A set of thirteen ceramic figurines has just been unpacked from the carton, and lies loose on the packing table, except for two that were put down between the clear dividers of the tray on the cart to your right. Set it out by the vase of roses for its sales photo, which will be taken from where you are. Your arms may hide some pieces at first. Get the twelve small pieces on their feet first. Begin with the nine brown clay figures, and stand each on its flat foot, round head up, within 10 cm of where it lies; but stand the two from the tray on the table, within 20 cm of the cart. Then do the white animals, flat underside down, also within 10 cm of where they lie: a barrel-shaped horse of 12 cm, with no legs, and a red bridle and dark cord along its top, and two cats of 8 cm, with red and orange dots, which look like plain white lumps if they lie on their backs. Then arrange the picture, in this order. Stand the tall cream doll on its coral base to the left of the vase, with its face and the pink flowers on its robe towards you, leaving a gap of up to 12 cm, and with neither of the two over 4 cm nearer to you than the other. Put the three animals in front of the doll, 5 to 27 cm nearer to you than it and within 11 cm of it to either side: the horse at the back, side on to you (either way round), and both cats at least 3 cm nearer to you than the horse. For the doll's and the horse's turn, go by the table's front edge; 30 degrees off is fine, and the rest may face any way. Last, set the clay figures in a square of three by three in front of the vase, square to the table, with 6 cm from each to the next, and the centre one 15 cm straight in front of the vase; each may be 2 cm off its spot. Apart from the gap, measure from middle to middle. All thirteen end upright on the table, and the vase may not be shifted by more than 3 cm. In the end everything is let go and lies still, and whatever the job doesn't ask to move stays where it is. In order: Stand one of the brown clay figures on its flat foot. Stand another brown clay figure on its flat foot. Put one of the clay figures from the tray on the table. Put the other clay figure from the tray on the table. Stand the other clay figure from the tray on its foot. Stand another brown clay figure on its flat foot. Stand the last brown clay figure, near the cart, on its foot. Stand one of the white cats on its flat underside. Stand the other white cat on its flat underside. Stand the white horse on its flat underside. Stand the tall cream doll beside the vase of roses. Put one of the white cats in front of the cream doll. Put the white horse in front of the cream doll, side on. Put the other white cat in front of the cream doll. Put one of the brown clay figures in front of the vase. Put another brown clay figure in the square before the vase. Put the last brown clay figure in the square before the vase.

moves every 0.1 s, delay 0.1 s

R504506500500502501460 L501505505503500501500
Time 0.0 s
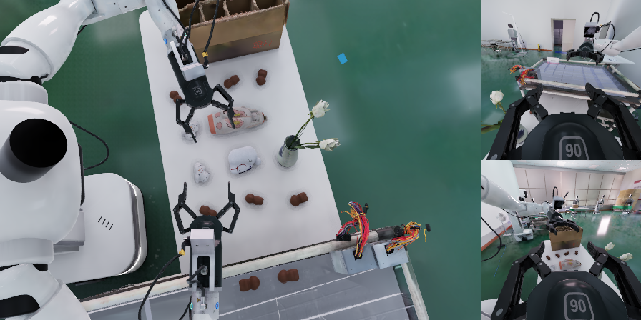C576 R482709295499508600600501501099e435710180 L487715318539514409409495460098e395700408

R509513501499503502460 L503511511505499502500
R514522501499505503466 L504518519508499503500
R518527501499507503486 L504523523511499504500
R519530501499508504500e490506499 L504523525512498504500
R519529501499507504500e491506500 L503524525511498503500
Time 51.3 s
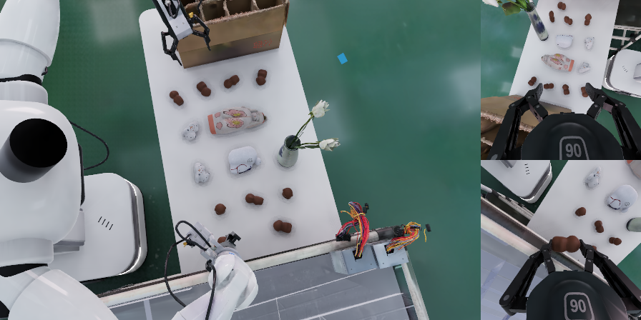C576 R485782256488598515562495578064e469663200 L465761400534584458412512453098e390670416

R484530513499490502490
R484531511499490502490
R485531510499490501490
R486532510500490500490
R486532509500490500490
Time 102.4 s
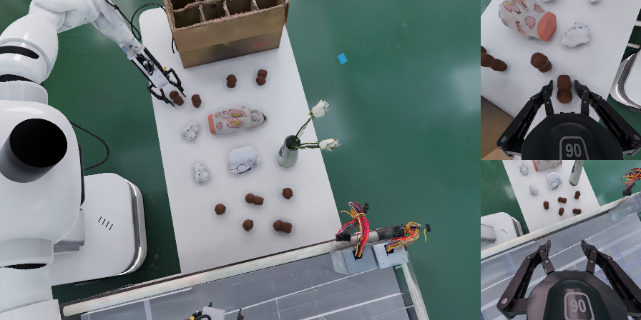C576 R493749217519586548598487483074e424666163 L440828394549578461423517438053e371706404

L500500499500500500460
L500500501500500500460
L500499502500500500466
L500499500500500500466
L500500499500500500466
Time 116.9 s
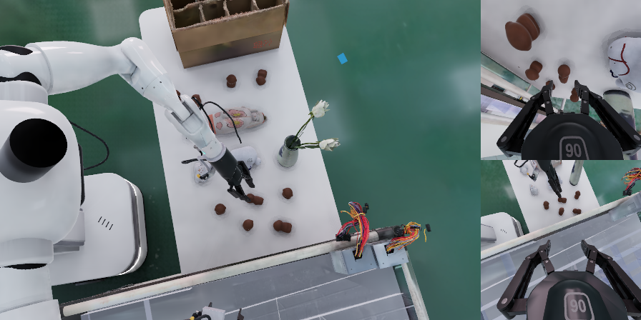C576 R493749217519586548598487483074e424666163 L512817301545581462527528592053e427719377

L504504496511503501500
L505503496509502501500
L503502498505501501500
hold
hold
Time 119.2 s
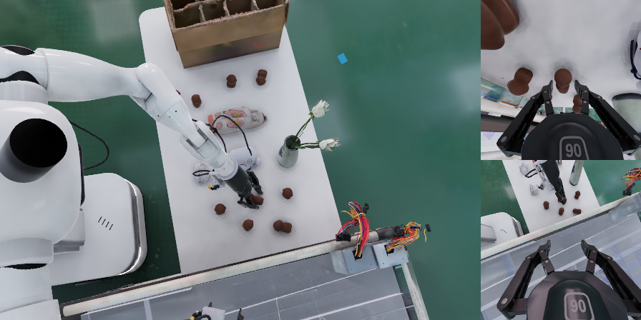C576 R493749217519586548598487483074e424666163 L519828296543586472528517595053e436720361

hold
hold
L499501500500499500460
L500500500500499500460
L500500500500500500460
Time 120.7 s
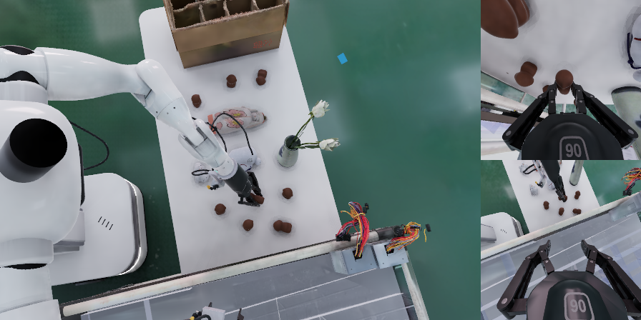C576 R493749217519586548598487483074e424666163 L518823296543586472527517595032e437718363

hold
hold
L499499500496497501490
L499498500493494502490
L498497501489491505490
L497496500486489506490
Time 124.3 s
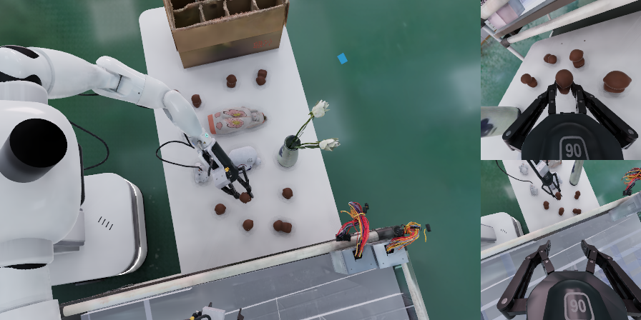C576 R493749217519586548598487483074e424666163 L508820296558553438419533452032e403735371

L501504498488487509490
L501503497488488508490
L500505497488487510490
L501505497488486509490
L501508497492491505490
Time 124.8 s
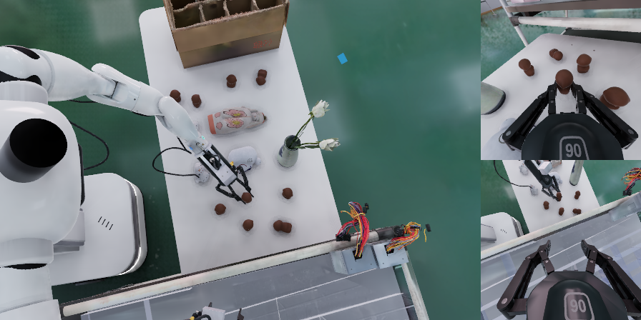C576 R493749217519586548598487483074e424666163 L509822296564550442429508430032e399737367

L499511498495495504490e501503491
L501509499497496503490e503501494
L501507498497497502490
L500506498498498501490
L501505499
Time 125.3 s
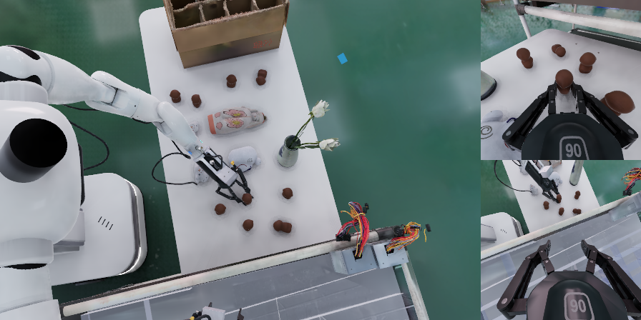C576 R493749217519586548598487483074e424666163 L509827296566550443434501425032e399739363

L500505498
L500506499
L499505500
L498504501
L498504501
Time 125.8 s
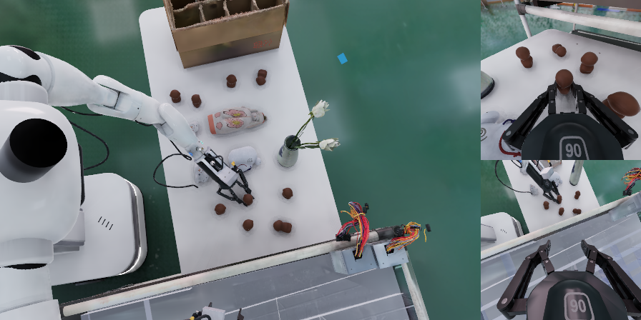C576 R493749217519586548598487483074e424666163 L510827295566549443434500425032e401739360

L498504501
L498504501
L498504501
L498504501
L498504501
L498504501500500501523
L498504501500500501523
L498503501501500500520
L500498499500500499506
hold
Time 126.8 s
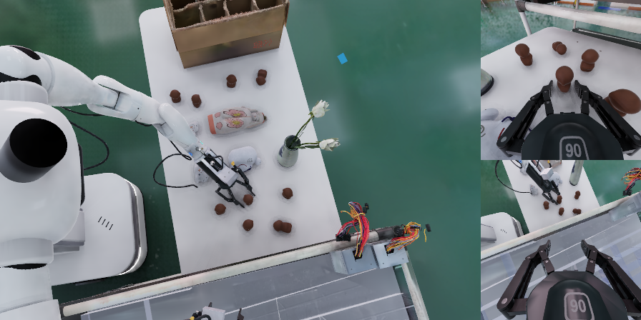C576 R493749217519586548598487483074e424666163 L509829295566549443434501425054e400739360

hold
hold
L496495504
L490492508
L483491515502501499500
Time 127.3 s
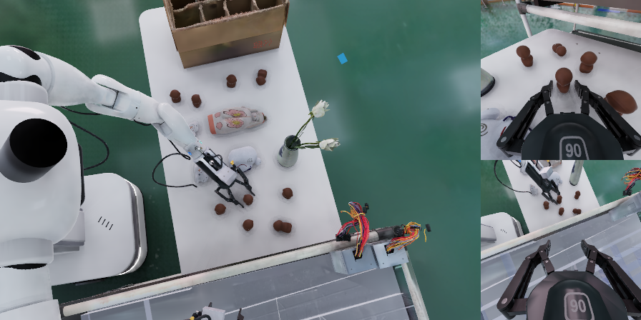C576 R493749217519586548598487483074e424666163 L508826296566548443435500424054e397739362

L479488518503502498500
L483487519507505493500
L487489519510508488500
L491486521510509487500
L492485525509509488500
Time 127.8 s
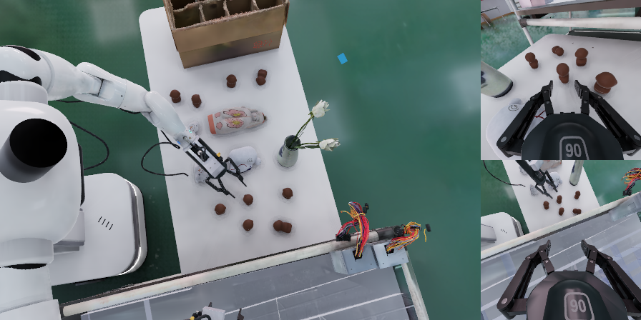C576 R493749217519586548598487483074e424666163 L500820305567546442429519433054e388737371

L494484528511510489500
L494485530511510490500
L496484531512511490500
L498484532512510492500
L501484532514510493500
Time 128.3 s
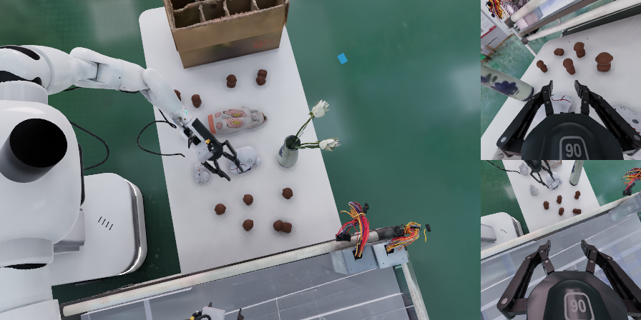C576 R493749217519586548598487483074e424666163 L498812320564546439424544453054e387731381

L501484530514511493500
L502486531515511494500
L503488532516510495500
L505488532517509495500
L507490533517508495500
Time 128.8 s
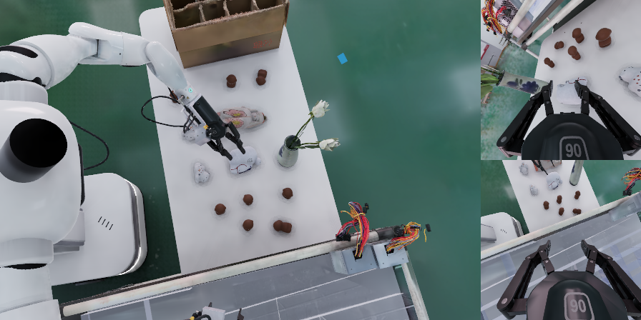C576 R493749217519586548598487483074e424666163 L500804335559556442423561481054e390721394

L509492533518507495500
L510493534518506495500
L511494533518505495500
L513495534517504495500
L513496533517504494500
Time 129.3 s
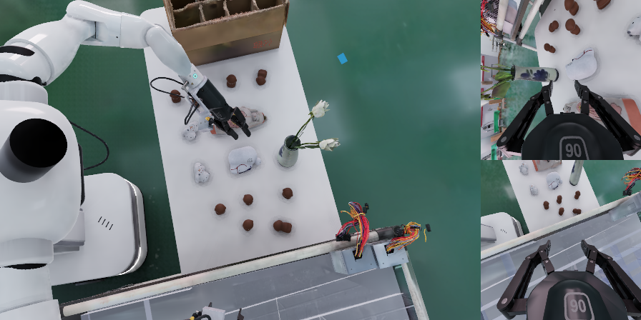C576 R493749217519586548598487483074e424666163 L505801352559567455428569508054e392712402

L514498533516502493500
L514500532516502493500
L513501532515501493500
L513502532514500493500
L512505532513499493500
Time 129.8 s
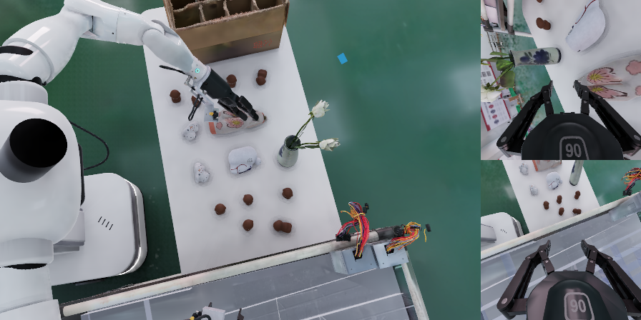C576 R493749217519586548598487483074e424666163 L513800369567569472436572528054e391709403

L510509531513498493500
L509511530512498493500
L508511529512498493500
L508512532511495494500
L506515530511494496500
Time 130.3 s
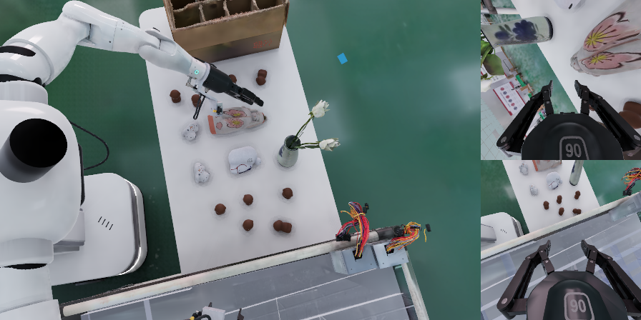C576 R493749217519586548598487483074e424666163 L517806385575565491443572539054e388716398

L505515530511493497500
L503515531511490500500
L501516532511488503500
L501513529510487506500
L500511527508486508500e529528445
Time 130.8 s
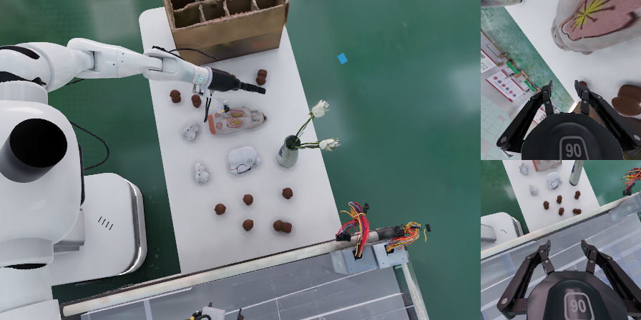C576 R493749217519586548598487483074e424666163 L518814402573567517433562541054e390731380

L502503515505492505500e522518460
L500505511502491507500
L498507518503489510500
L502501513503492506500
L498503511502493507500
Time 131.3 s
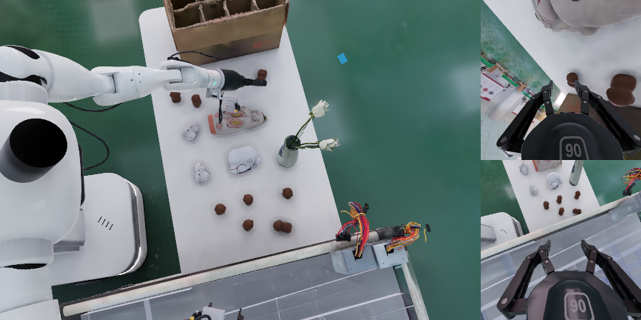C576 R493749217519586548598487483074e424666163 L519815410560573533420551533054e405737365

L496506511501493508500
L501501510501493507500
L498503508501494506500e526493489
L499501506500495505500
L497502507500495505500
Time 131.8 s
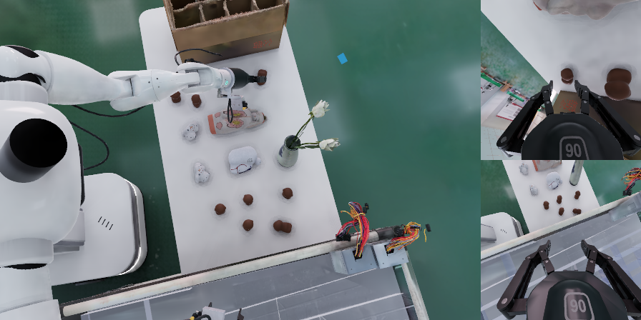C576 R493749217519586548598487483074e424666163 L518817415546579540411540524054e418733360

L498501508500495505500
L498502507500495505500
L499501504500497503500
hold
hold
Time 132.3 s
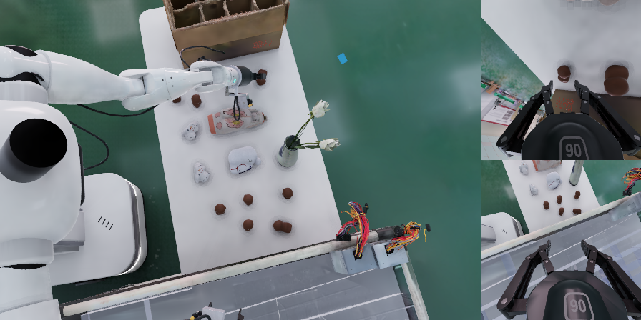C576 R493749217519586548598487483074e424666163 L517818417539582543408535518054e426729359

hold
hold
L503505504
L506510507500501500500
L507511509
L506510509
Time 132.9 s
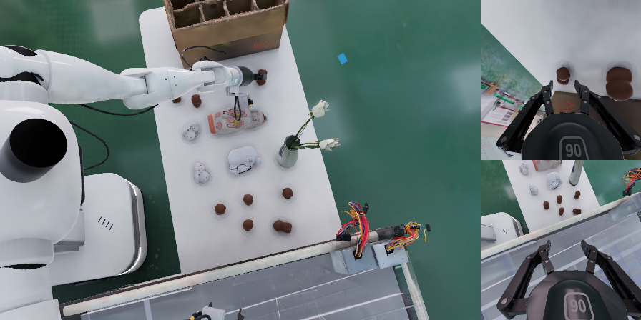C576 R493749217519586548598487483074e424666163 L518822419539582543408534518054e428727360

L506509507
L506506506
L504505505
L504504505
L503504506e507496496
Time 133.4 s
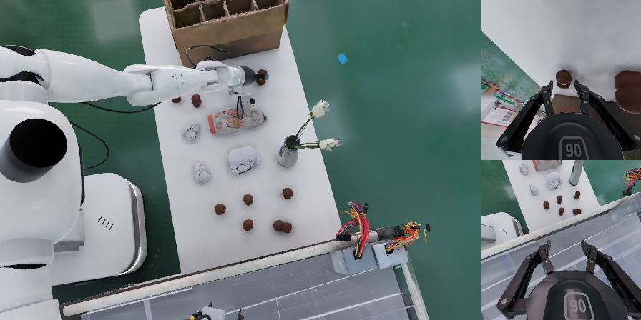C576 R493749217519586548598487483074e424666163 L520826421539582542408534518054e431725360

L504504506e508495496
L504505502
L503502501
L502500501
hold
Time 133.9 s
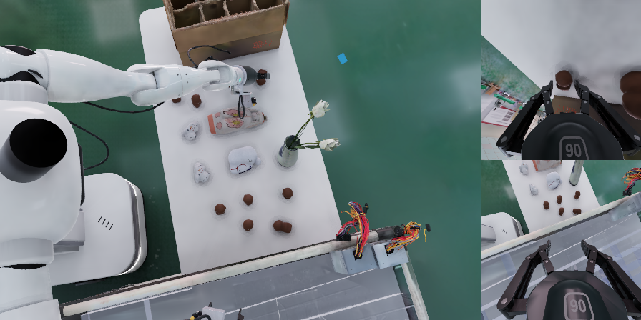C576 R493749217519586548598487483074e424666163 L522827423539582543408534519054e433723360

hold
L500500500500500500460
L500500500500500500460
L500500501500500500460
L500500500500500500463
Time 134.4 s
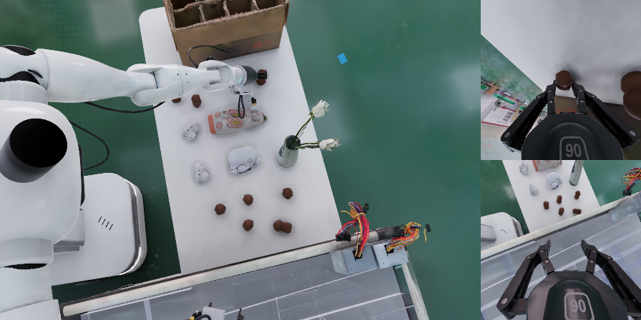C576 R493749217519586548598487483074e424666163 L522827423539582543408534519038e433723360

L500500500500500500463
L500500500500500500463
L500496500
L500492500
L501487500
L500484500
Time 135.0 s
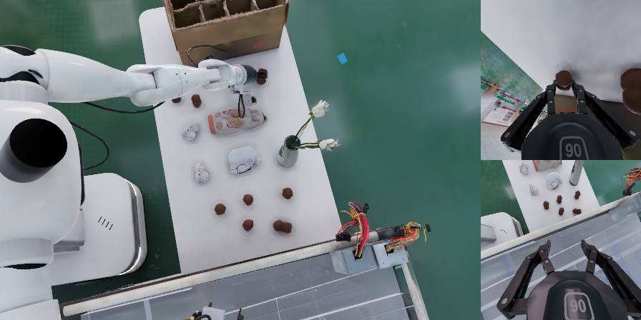C576 R493749217519586548598487483074e424666163 L522825422539582543408534519038e433724360

L500489501
L499497501
hold
hold
hold
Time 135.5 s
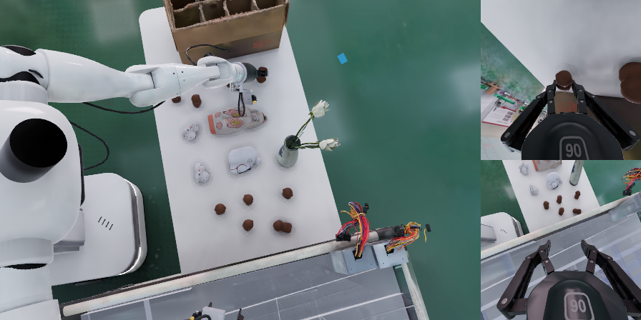C576 R493749217519586548598487483074e424666163 L522822422539582543408534519038e431725360

hold
L500498501502504501490
L500498501504508503490
L499497503507512505490
L500496505509515506490
L498496509510516506490
L497497511510516506490
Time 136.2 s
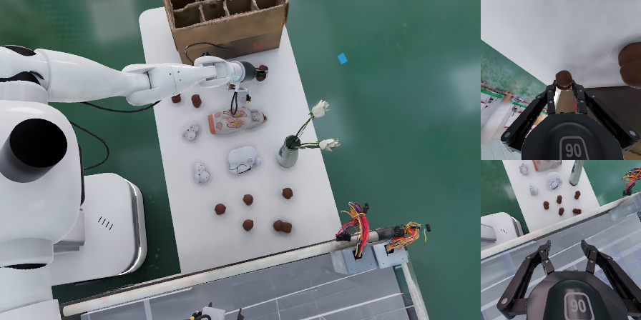C576 R493749217519586548598487483074e424666163 L521820425542580544412522543038e428726363

L497497513510515507490e489501517
L498496512511514506490e490500517
L498495513512515506490
L496497511512516507490
L497496510511515507490
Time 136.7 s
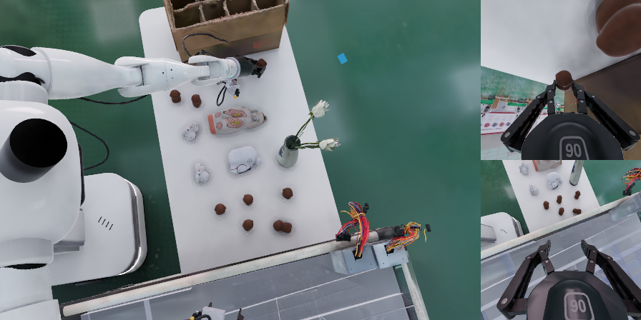C576 R493749217519586548598487483074e424666163 L519819431544576547426501568038e422728369

L498497509511514507490
L499497507511514507490
L499497506512515507490
L500496503512515507490
L500497501511515508490
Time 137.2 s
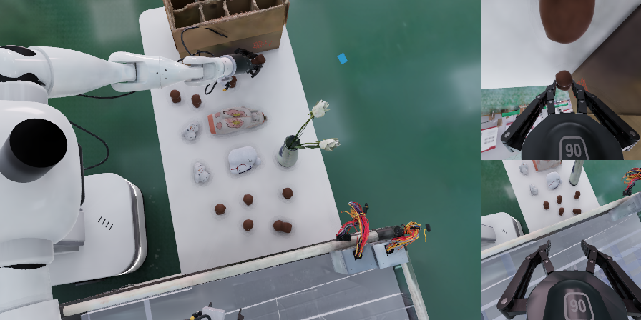C576 R493749217519586548598487483074e424666163 L518817434547572551448477582038e418728373

L502497499511514508490e498497508
L501498499512513508490
L502498497513513509490
L503498497513514509490
L503499495512514508490
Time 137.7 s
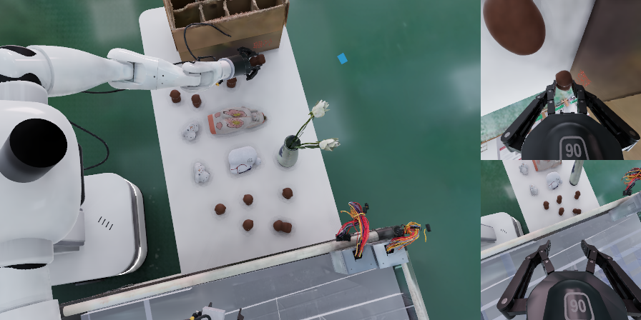C576 R493749217519586548598487483074e424666163 L519816433549569554475452584038e416728375

L503499496512513508490
L502499496513513509490
L503499495513514509490
L503499494512514509490
L502500494512513509490
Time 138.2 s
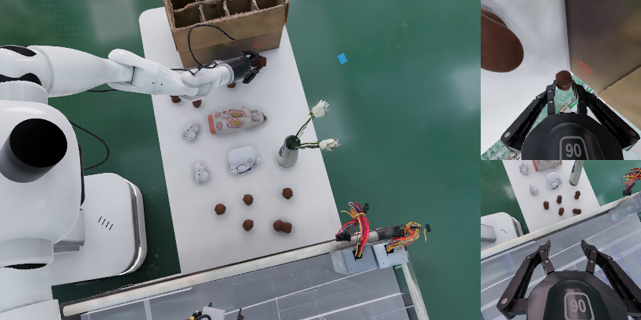C576 R493749217519586548598487483074e424666163 L520816431552565556504433574038e416728374

L503499494512513508490
L503500494512513508490
L503500493513513509490
L503499493513514509490
L503500492512513509490
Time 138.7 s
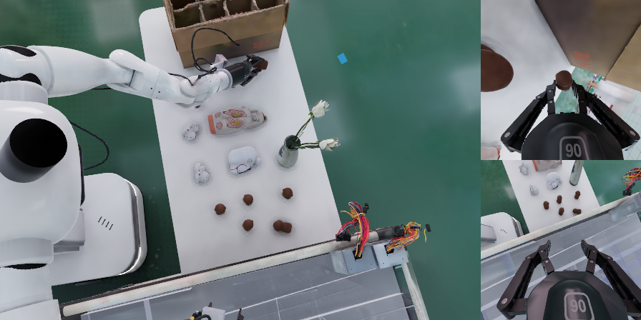C576 R493749217519586548598487483074e424666163 L521816428555560557531421554038e415729374

L503500494513513509490
L503500493513513509490
L504499492513513508490
L504499492513513508490
L503501492513513509490
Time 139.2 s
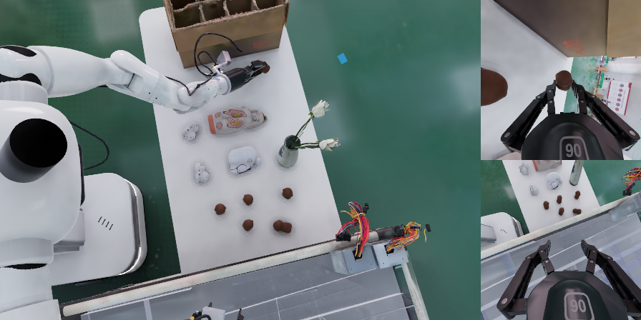C576 R493749217519586548598487483074e424666163 L523815425560556557553419525038e415729374

L503501492512513509490
L503501492512513509490
L504499493513513508490
L505499492513513508490
L504501492513513509490
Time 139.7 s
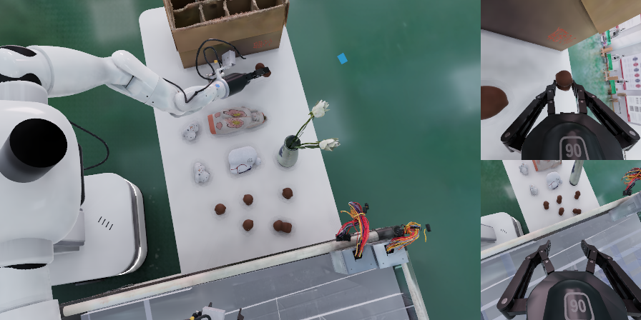C576 R493749217519586548598487483074e424666163 L524816421564554556568427493038e415729374

L504501492513513508490
L504500493513512508490
L503501493514513509490
L504501492513513508490
L504501492513513508490
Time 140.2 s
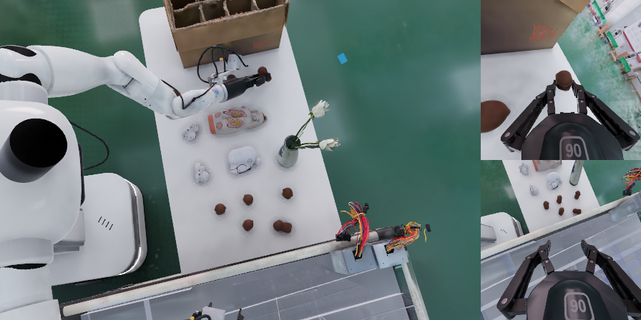C576 R493749217519586548598487483074e424666163 L526817416568551553573443461038e415728375

L503501493513513508490
L504501493513513508490
L504501494513513508490
L504501494513513507490
L503501495514513507490
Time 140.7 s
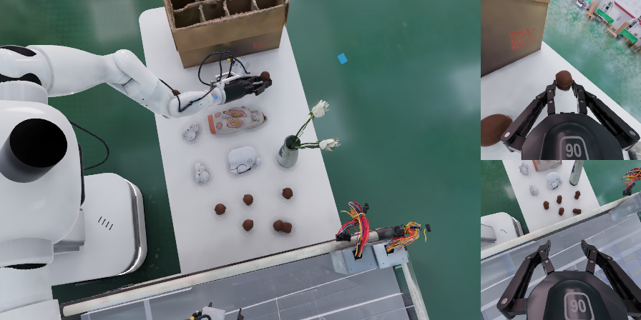C576 R493749217519586548598487483074e424666163 L527818413572550548567466434038e415728376

L503502495514513508490
L502503495513512508490
L503502497513512508490
L502506499512511507490
L502508501509509505490
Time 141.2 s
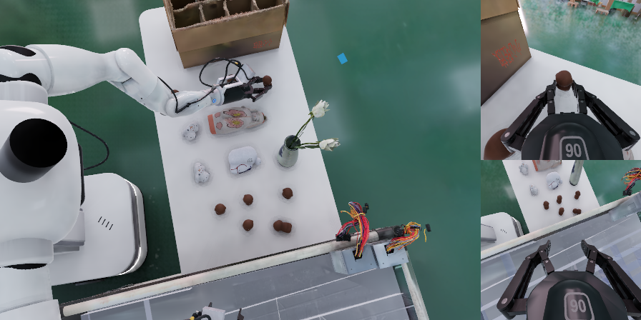C576 R493749217519586548598487483074e424666163 L528820411575550544554492416038e416727376

L501509499507507504490
L501508497504504502490
L500508497
L500508497
L500508497
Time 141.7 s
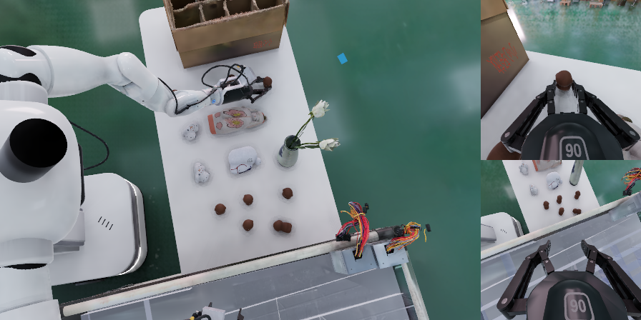C576 R493749217519586548598487483074e424666163 L528824411576549543549500413038e416728374

L501506497
L500504498
L500503497
L499503497
L499503497
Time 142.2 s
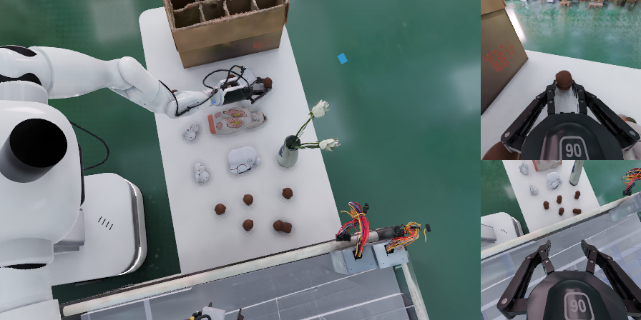C576 R493749217519586548598487483074e425666163 L528825412576549543549500413038e417729372

L499503497
L499503497
L499503497
L499503497
R504503505498497499483 L499503497499500501533
R507505510496493498483 L499503497499500501533
R511508518493488497488 L494498495499500500529
R515510522490485496500 L489489497500499499510
R516510525490483495500 L482485494500501500500
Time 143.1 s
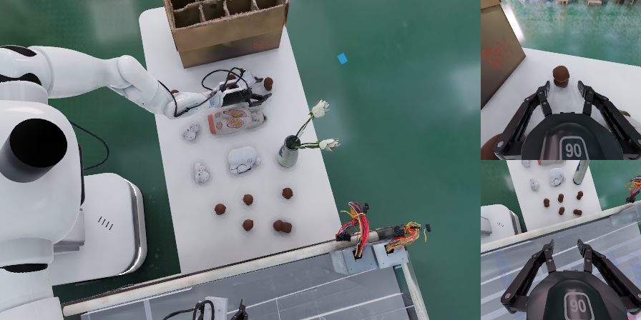C576 R497751223516589543598482499058e432663166 L526825408576550541548499412069e414727376

R515511524490483495500 L478481493500503501500
R514511524490483495500 L480479497498508505500
R514511525491483495500 L485480500497513508500
R512510524491483496500 L488476505496515509500
R511509523490483497500e531485527 L486477504495516510500
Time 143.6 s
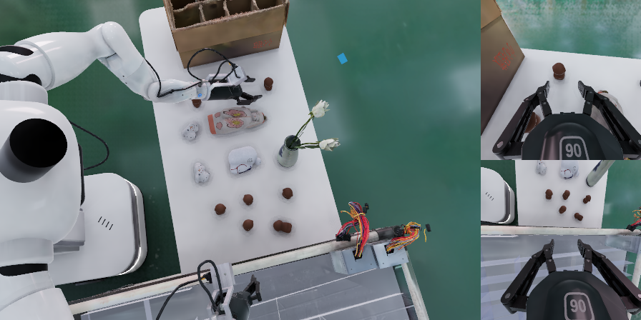C576 R505756235514594532592476530058e447658176 L517816404576560525531499405069e406713396

R510509524490483497500e530485529 L484474504495516510500
R512507524491483496500 L481472504496515510500
R511509523491483496500 L479471502495515509500
R509511522492485497500 L478470501495514508500
R506509516494489498500 L483478503497510505500
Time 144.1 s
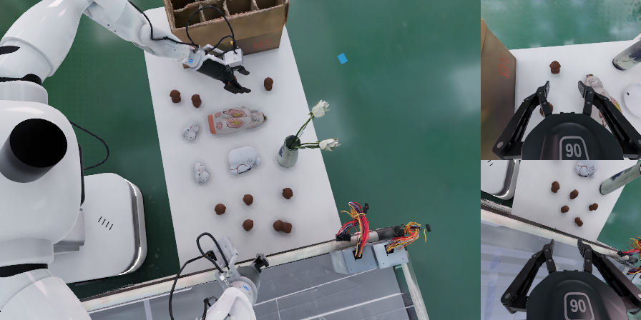C576 R510761246512597520578478559058e460653189 L506804403568573498504494400069e400686412

R506510514495490498500 L484478502498509504500
R507512515495489498500 L478475500497511506500
R507512517495489498500 L480472503497511505500
R506513516495490497500 L479473502498511504500
R506514515495491497500 L476473499498511504500
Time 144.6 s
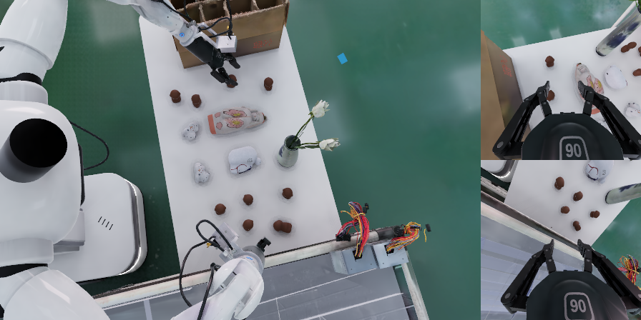C576 R513766254513598514565481573058e467653200 L496792403559579482486488402069e396671415

R505515515495491498500 L475471499498510505500
R504510510497494498500 L484480500498507503500e497487500
R505511509498494498500 L485481499499507502500
R505515509497493498500 L480476497498507503500
R506517512497493498500 L478471498498509503500
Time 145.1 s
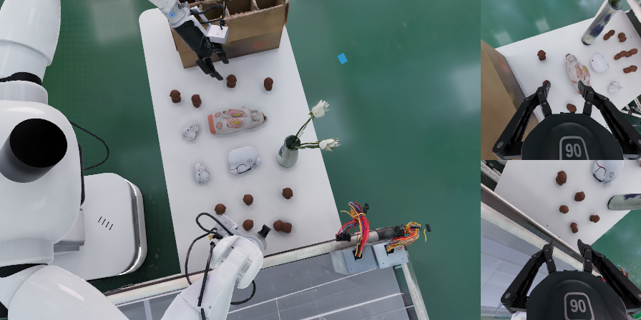C576 R515773259515598510555483582058e472655208 L485781402549582471473483405069e393665416

R504512509498495498500 L484481500499506502500
R505512507498495498500 L484481498499506502500
R505516508498494497500 L479476497498508503500
R506519510498493497500 L477472498498509503500
R503513507498495498500 L486480497499506501500
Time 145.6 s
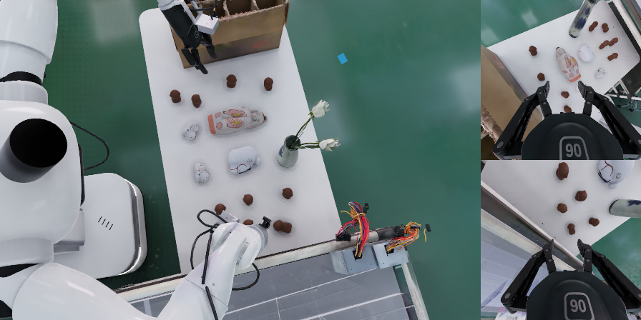C576 R518780264518598508545484588058e474660213 L473770401539584462462477410069e391662416

R505515508498495497500 L486480497499506500500
R507521510498493496500 L480476496498507501500
R504520509498493497500e504518507 L483478498499506501500
R505522509498493496500e503521506 L495488498500503500500
R508527510498492495500 L501496499
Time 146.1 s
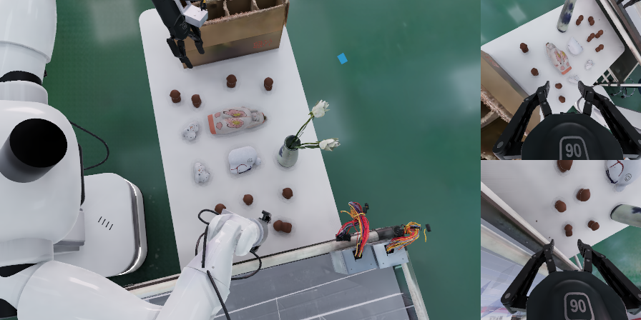C576 R522789267524597507535484592058e476667217 L465762400534584458456475414069e391659415

R507532511499491495500 L503498499
R509532509499491494500 L503498499
R509533507499491493500 L503498499
R508532507499492494500 L503498500
R503520504499495497500 L502499500
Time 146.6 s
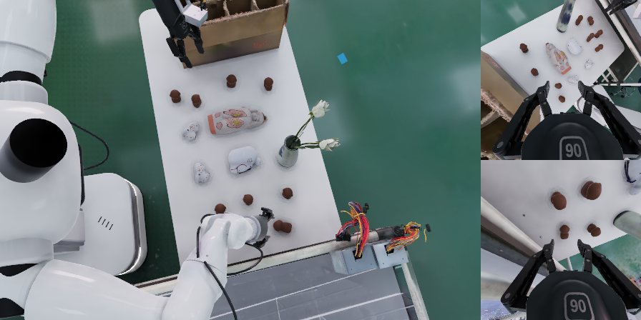C576 R527805272533594510519483597058e476678219 L465761400534584458455475414069e391659415

R505516502499496496500e497520498
R507517502500495495500e495522495
R503519499500496496500
R503514499500497497500
R503511500500497498500
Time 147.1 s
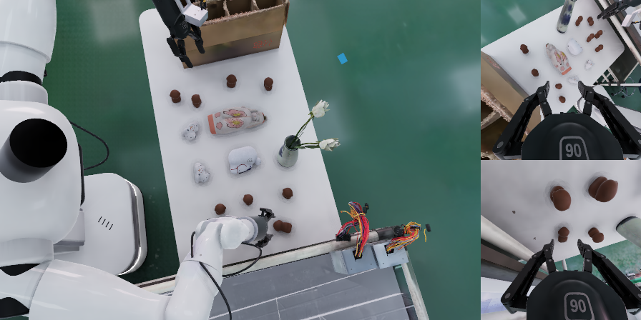C576 R529812273539591512511483598058e474686219 L465761400534584458455475414069e391659415

R503509499500497498500
R503508497500498498500
R502508497500498498500
R503508498
R503508498500498498500
